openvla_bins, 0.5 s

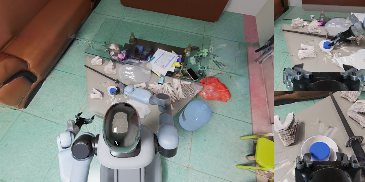R -234 -9 1518, -57 -3 82, 58 -72 38, 68. L -389 181 1188, 20 -42 89, 97 20 -13, 103. Camera 1388, 1 -48 -88

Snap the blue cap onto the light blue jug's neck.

137 133 124 126 130 126 171 128 128 128 128 128 128 255
